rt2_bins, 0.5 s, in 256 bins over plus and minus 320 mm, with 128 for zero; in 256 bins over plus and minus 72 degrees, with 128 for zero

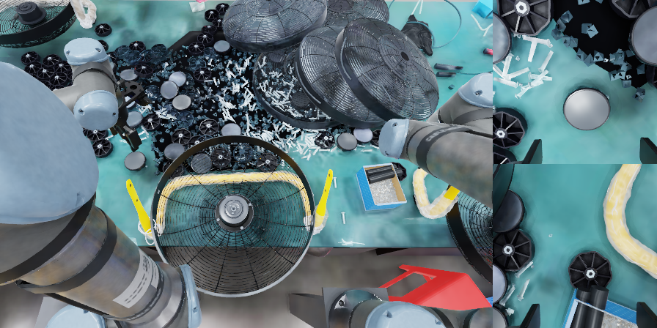R 439 -495 133, 6 -11 -99, -89 -45 -1, 87. L 484 365 126, -13 11 -98, -63 -78 -1, 88. Camera 86 -5 819, 42 0 -91, 0 -100 0

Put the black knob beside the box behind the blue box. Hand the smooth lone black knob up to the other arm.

0 127 127 123 127 128 129 0 127 128 123 127 128 128 0
